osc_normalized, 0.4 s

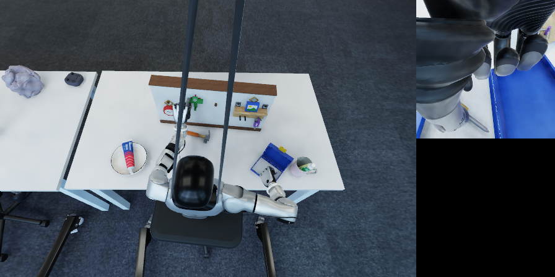R 186 -348 29, 22 -33 -92, 73 68 -7, 26, tips -40 74 129, -38 113 129, -32 75 77, -47 78 73, -57 81 60. L 448 86 240, 90 -42 4, 2 14 99, 18, tips 14 81 130, 12 112 129, 14 81 76, 29 84 75, 42 84 66. Camera -196 -47 1057, 48 3 -88, 9 -100 2

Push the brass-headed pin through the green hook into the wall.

[0.002, -0.001, -0.057, 0.000, 0.000, 0.000, 0.43, 0.000, 0.000, 0.000, 0.000, 0.000, 0.000, 0.000, 0.000, 0.000, 0.000, 0.000, 0.000, 0.000, 0.000, 0.000, 0.000, 0.000, 0.000, 0.000, 0.000, 0.000, 1.00, 0.000, 0.000, 0.000, 0.000, 0.000, 0.000, 0.000, 0.000, 0.000, 0.000, 0.000, 0.000, 0.000, 0.000, 0.000]
